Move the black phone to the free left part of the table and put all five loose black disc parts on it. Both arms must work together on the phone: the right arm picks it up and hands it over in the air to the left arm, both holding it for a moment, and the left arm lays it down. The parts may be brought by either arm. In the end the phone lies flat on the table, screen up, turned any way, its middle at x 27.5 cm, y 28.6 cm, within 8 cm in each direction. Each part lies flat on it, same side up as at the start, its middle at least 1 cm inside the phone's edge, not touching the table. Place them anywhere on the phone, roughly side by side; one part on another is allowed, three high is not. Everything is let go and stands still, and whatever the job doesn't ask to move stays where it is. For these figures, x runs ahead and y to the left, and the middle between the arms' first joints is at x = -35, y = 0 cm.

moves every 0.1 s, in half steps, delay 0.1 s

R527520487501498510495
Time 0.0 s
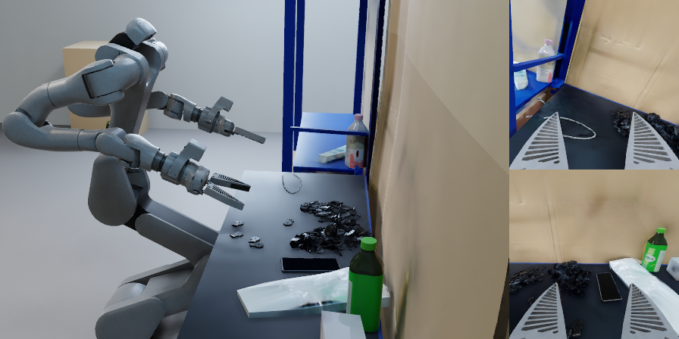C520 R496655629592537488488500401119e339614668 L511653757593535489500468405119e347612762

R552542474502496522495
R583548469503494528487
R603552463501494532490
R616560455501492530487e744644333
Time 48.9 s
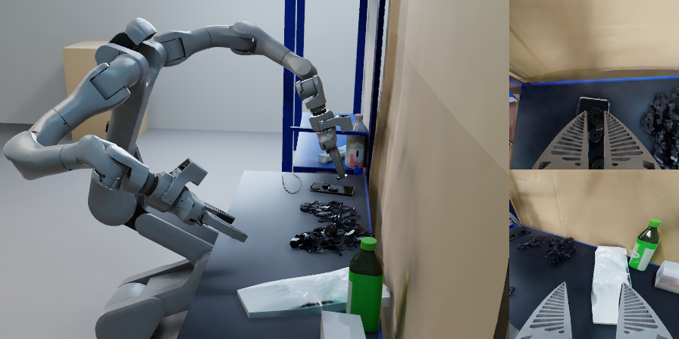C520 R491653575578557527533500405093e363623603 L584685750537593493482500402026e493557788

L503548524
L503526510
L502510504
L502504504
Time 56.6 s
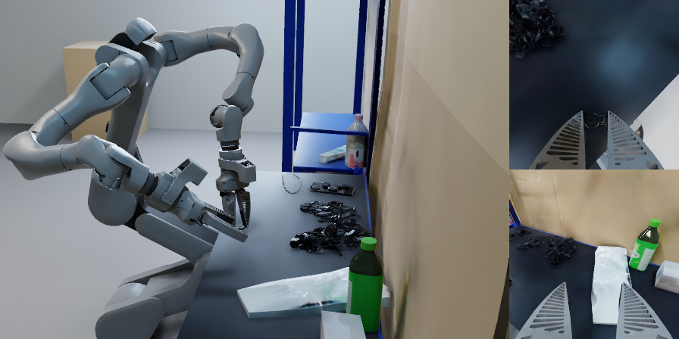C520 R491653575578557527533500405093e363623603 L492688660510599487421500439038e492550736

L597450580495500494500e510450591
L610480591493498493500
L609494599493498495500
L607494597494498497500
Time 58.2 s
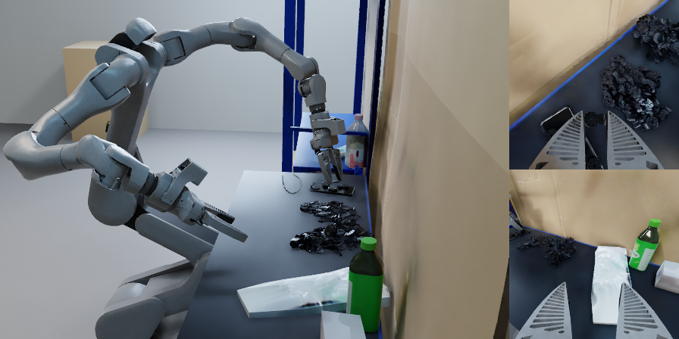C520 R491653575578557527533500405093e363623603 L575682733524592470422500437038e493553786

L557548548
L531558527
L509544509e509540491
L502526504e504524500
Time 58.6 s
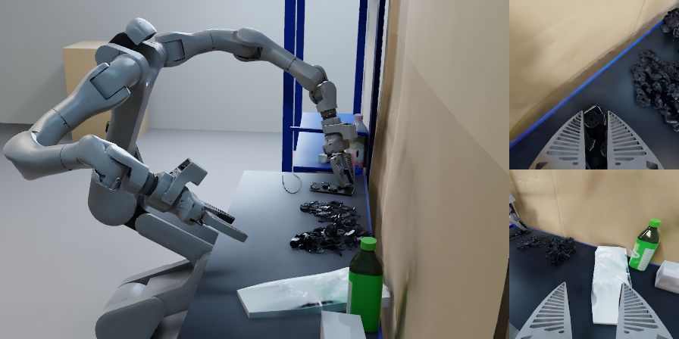C520 R491653575578557527533500405093e363623603 L586691742526591469423501437038e496562782

L496514504
L497506506
hold
hold
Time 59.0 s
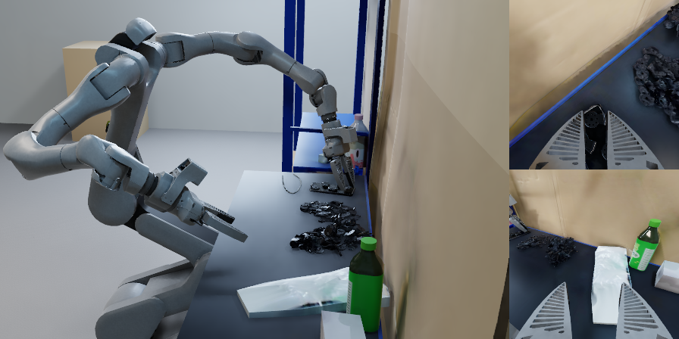C520 R491653575578557527533500405093e363623603 L586692742526592469423500436038e496564782

hold
hold
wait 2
L502500502500500500514
L502500500500500500514
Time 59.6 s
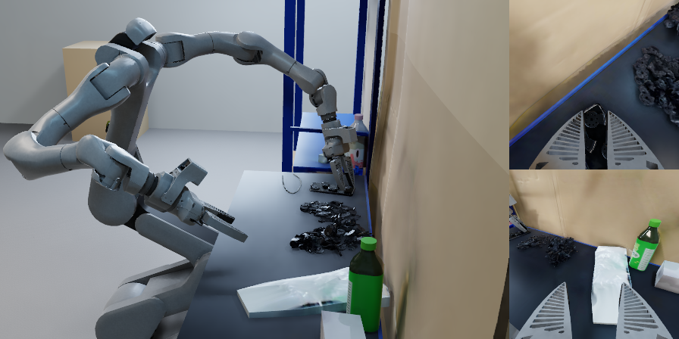C520 R491653575578557527533500405093e363623603 L586692743526592469423500436040e496564782

L500500500500500500509
hold
hold
hold
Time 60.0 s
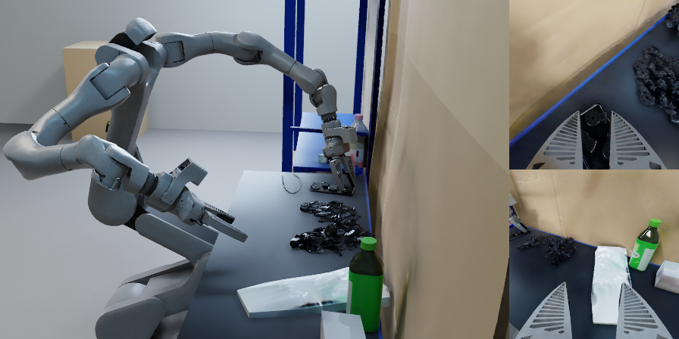C520 R491653575578557527533500405093e363623603 L586692743526592469423500436050e496563783

hold
L500470500
L498442500
L468428520500486500500
L435430535500472500500
L413442548500464502508
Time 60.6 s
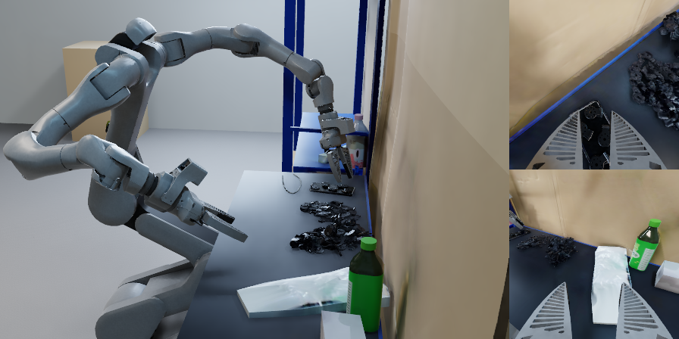C520 R491653575578557527533500405093e363623603 L581683745527592472427501431050e492557789

L405456552500462502508
L418470543498470502506e427506592
L437476533498476500500e439516571
L456500525500486504500
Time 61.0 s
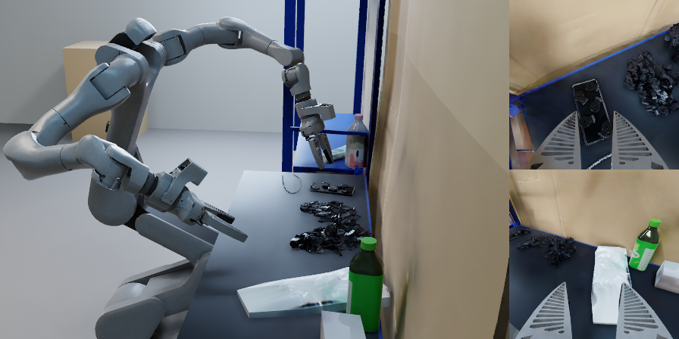C520 R491653575578557527533500405093e363623603 L566674753533592479445501416058e479552808

L483504508
L498498498
hold
hold
hold
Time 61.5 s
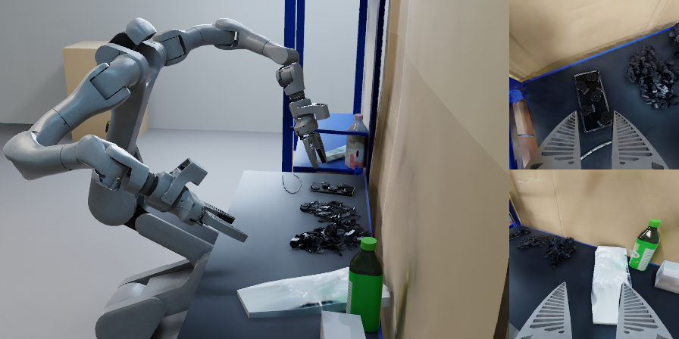C520 R491653575578557527533500405093e363623603 L562674755533593481448500415058e475553812

hold
hold
hold
hold
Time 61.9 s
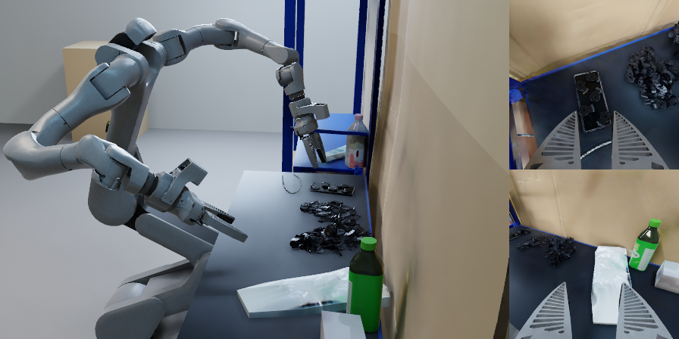C520 R491653575578557527533500405093e363623603 L561674755532593480448500414058e475553812

hold
hold
hold
hold
